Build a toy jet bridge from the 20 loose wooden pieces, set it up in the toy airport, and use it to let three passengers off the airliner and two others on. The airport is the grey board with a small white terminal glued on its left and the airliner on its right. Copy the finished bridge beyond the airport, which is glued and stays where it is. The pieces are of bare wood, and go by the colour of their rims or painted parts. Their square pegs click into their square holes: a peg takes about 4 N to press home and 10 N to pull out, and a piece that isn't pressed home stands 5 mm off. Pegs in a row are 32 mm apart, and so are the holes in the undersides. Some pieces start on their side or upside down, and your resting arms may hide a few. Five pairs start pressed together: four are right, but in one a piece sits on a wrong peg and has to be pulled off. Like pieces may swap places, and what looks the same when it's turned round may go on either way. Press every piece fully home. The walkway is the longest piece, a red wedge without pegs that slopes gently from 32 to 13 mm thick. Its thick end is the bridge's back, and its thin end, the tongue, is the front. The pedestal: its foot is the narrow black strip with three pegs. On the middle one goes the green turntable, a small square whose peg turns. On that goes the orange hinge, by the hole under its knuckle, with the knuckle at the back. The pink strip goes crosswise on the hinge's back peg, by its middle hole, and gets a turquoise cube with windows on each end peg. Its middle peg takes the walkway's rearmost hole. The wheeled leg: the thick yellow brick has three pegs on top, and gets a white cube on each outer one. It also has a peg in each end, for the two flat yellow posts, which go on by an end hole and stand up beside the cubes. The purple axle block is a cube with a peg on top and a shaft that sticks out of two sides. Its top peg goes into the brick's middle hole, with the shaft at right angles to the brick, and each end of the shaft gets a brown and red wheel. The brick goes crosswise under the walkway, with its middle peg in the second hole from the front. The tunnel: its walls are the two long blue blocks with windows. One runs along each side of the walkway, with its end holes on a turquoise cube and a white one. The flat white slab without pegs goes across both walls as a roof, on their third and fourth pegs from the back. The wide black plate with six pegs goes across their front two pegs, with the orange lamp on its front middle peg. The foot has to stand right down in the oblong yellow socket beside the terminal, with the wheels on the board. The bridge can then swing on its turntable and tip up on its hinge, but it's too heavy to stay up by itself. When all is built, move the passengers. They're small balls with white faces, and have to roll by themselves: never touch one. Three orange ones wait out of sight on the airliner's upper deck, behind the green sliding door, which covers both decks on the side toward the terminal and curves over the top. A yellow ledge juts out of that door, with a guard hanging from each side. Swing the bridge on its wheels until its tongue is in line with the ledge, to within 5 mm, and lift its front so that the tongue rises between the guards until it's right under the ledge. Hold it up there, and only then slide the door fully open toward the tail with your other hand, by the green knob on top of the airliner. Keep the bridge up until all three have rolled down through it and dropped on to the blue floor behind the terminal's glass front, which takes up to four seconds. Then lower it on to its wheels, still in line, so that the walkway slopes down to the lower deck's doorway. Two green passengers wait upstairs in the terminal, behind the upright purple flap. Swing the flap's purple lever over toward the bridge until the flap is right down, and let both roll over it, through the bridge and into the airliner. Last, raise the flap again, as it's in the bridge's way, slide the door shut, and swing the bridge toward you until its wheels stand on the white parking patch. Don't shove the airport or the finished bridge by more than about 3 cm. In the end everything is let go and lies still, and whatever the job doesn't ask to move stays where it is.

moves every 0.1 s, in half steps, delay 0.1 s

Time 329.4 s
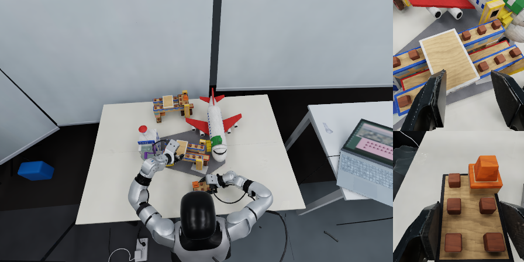C559 R493778329414549485483502599063e563732307 L469741363545566560583495444048e427721302

R456520511e467534513 L503492455506522497500
R460526516 L506494439506528494500
R461520514505498503490 L501494443506524497500
R479508511 L511494439508530495500
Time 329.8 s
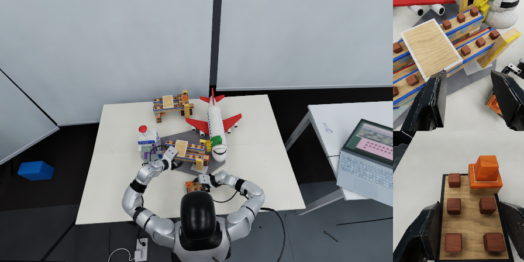C559 R485783330415551484483502599063e556738310 L469741353555564554574494433048e422721296

R490496506 L509500433509532493500
R490490501 L502502445508526495500
R489490498502496504490 L507506449510530494500
R489488498502496504490 L507518449511534493500
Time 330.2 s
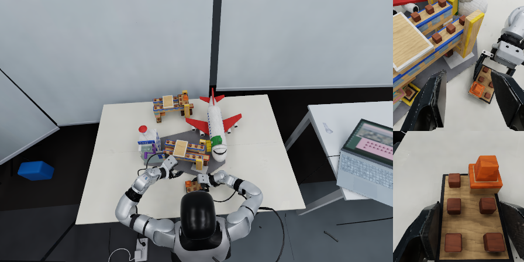C559 R484785331415551485484502599063e555739310 L471742342566560545560493420048e417722287

R491490499 L500544453512538495500
R492490502 L504554465516542493500
R495492501 L500562484515540495500
R496496500 L497566494511532497500
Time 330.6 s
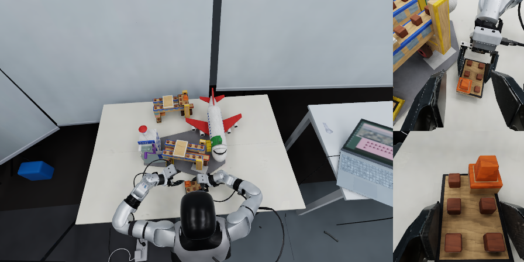C559 R483784331415550485483501599063e554739310 L472750334578554531540494408048e415725280

L490562501507524500500
L488554500503516502500
L488546500502510501500
L489540498499506502500
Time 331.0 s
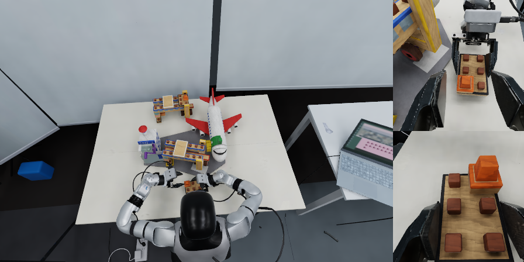C559 R483784331415550484482501598063e554739310 L472759334583551521525499403048e417732281

L492536498499504502500
L492530498499504502500
L492528498
L492526498497502501500
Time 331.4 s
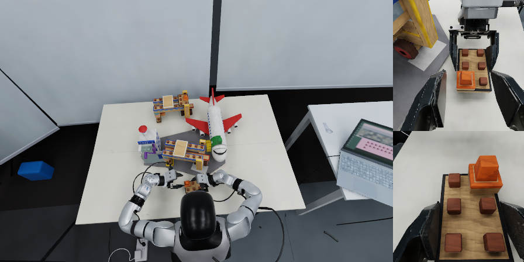C559 R483784331415550484482501598063e554739310 L472764333584550518521500402048e418735282

L492526498497502501500
L494526499497504501500
L492520498
L492514498
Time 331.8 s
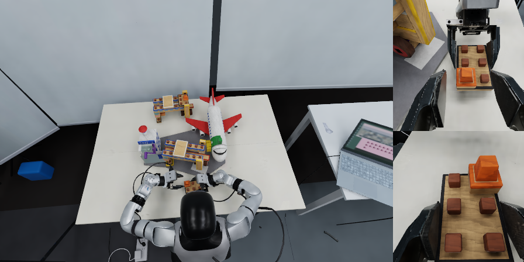C559 R483784331415550484482501598063e554739310 L472767333585550516519499402048e419737282

L494506499
L494506499
L494506499
L494506499
L496504500
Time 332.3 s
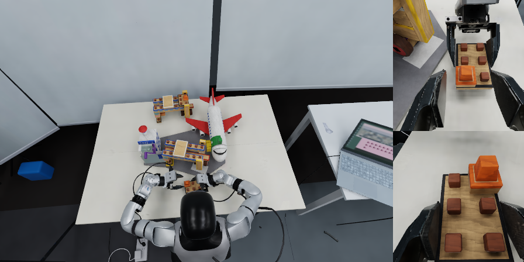C559 R483784331415550484482501598063e554739310 L472768333585550515518499402048e419737282

hold
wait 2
R504510500 L506512501
R504522500 L512524503
R504520500 L512522503
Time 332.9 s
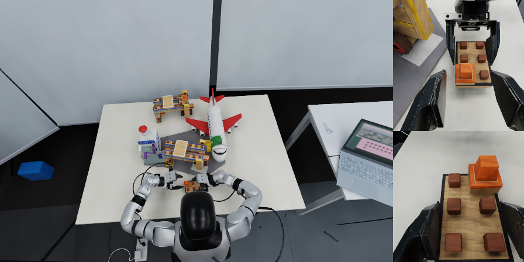C559 R483784332415550484482500598063e554740310 L472769333585551515519498402048e419738282

R505516499 L513520501
R505512499 L513520501
R503512495 L515522502
R501510494 L511514502
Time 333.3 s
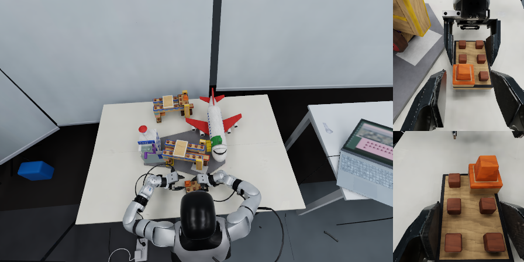C559 R483786332415550485482500598063e553741310 L474773333585551515519498402048e420740283

R503510495 L509512501
R503510495 L511512502
R503512495 L513514501
R501512494 L513514501
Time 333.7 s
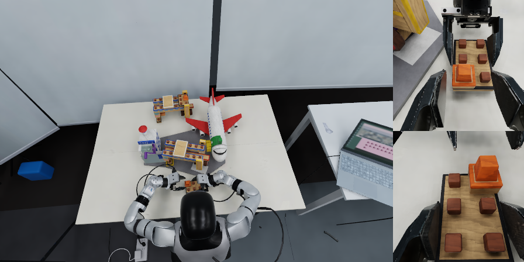C559 R483787332415550485483499598063e553741310 L475775334584551515519498402048e421741283

R501510494 L512512500
R504508493 L509508501
R504508493 L507504500
R504508493 L507500500
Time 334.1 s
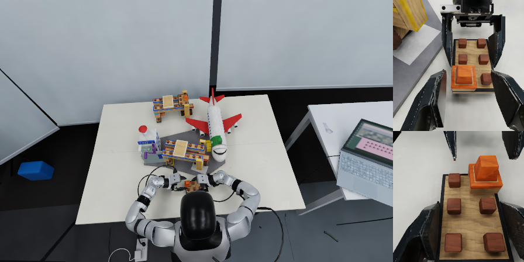C559 R483787332415550485482499598063e552742310 L476777334584551515519498402048e422742284

R503508495 L507498500
R503506495 L507498500
R501502498 L507498500
L505498499
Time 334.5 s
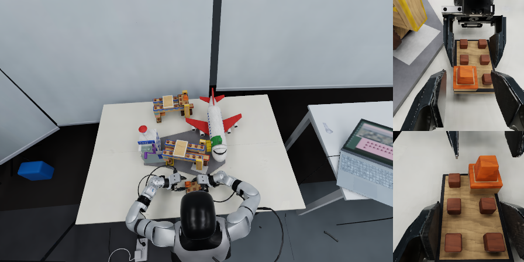C559 R484788332415550485482500598063e552742310 L476777334584551515519498402048e422743284

hold
hold
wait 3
L503508502501500498490
L507516504500500500490
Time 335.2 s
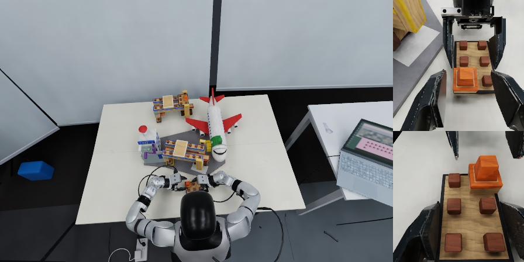C559 R484788332415550484482500598063e552742310 L477777334585551515518499402046e422743284

L506520506500500500494
L501522505
L501516505
L500512504
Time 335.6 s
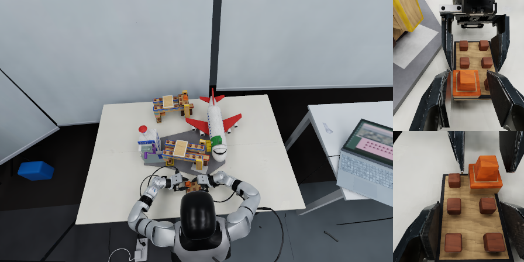C559 R484788332415550484482500598063e552742310 L478780334585550515518498402039e424745285

L498510503
L496508502502498501493
L496504502502498501493
L497502501
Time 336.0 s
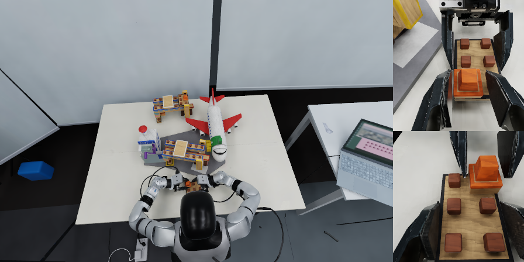C559 R484788332415550484482500598063e552742310 L479781334585550515518499402035e424745285

L497504501
L497504501
L498502499
L498502499
hold
L498504499
L497506501
L499508502
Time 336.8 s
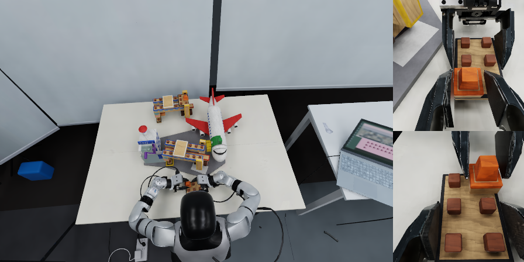C559 R484788332415550484482500598063e552742310 L478781334585550516519499402033e425746285

L500510500
L503508499
L501504498
hold
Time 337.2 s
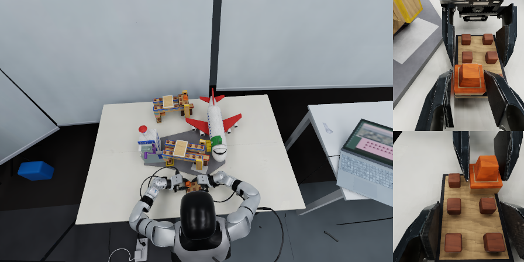C559 R484788332415550484482500598063e552742310 L478783334585550516519499402033e425746285

hold
L502500501500502500486
L502500501500502500486
L502500501500500500488
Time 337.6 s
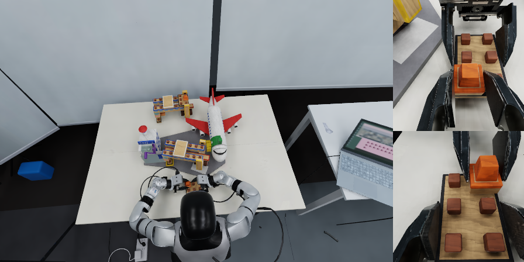C559 R484788332415550484482501598063e552742310 L478783334585550516518499402031e425746285

L500500500500500500488
L502500501500500500488
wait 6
R504508498499500497490 L500496500
R509516496499502495490 L500490500
R512522495497502494490 L502488501
R515526495496502491490 L502484501501500498490
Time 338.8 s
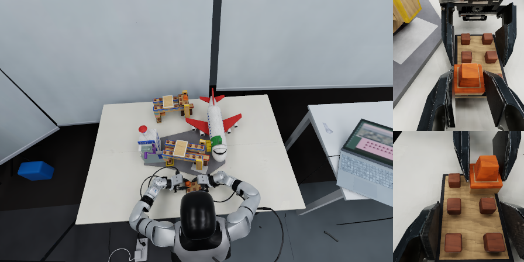C559 R484788332415550484482500598063e552742310 L478783334585551515518499402031e425746285

R517530491494502490490 L502482501
R514530492494502490490 L502478504505502496490
R514526492494502490490 L502474504506502494490
R514526492494502490490 L502470504506504494490
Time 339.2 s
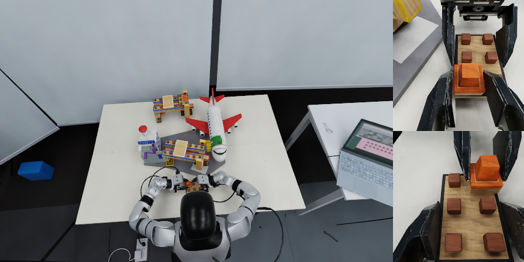C559 R484788332415549484482500598063e552742310 L478783334584552516519498402031e425745285

R514526492494502490490 L504466505508504495490
R515526495494502490490 L504468505509504493490
R516526496494502490490 L505468508509502493490
R516526496494504490490 L507468509509504493490
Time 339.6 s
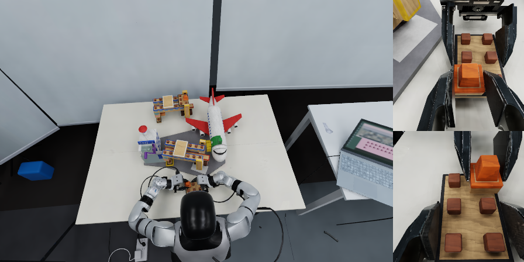C559 R483788331414549484481500598063e552742310 L478782334584553515519497402031e424745285

R515526498494504490490 L505470508509504493490
R516528496494504490490 L507470509510504492490
R516528496494504490490 L507470509510504492490
R518528497495504488490 L507470509509504493490
